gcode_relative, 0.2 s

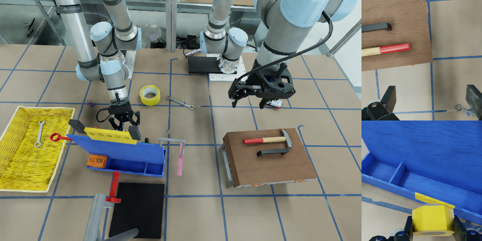R 522 -185 75, 61 17 -77, 27 -96 0, 51. L 549 261 356, 12 1 -99, -4 -100 -2, 87. Camera 860 13 813, -48 5 -87, 1 100 5

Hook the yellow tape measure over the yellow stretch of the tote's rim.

T1 G91 G1 X3.0 Y1.4 Z1.0 A0.0 B0.1 C-3.4 S10.2
